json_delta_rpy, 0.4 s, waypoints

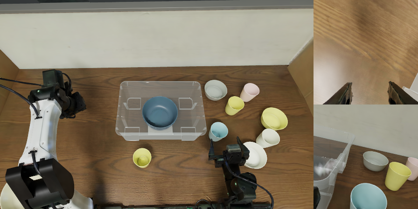R 245 -255 182, 100 -1 -8, 1 -97 23, 93. L 399 328 187, 37 -1 -93, 43 -89 17, 38. Camera 21 20 883, 49 -2 -87, -3 -100 1

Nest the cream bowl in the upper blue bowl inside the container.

{"right": {"rotation": {"roll": 0.0, "pitch": -0.1, "yaw": 0.0}}, "left": {"position": {"x": -33.1, "y": 51.2, "z": 13.7}, "rotation": {"roll": 0.7, "pitch": -2.3, "yaw": 6.6}, "grip": 0.41}}
